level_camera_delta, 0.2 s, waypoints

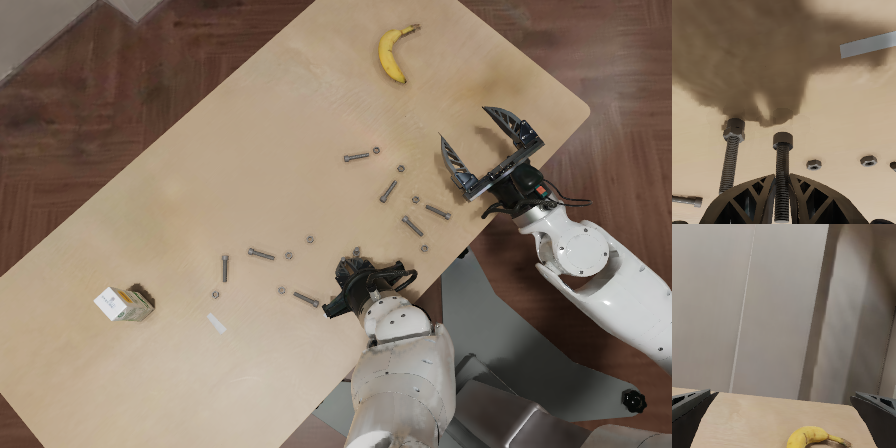R 206 710 323, -62 -11 78, 78 -16 60, 79. L 6 836 123, -35 75 56, -86 -2 -51, 7. Camera 892, -1 97 23, 100 1 0

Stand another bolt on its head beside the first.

L502507497499501501493
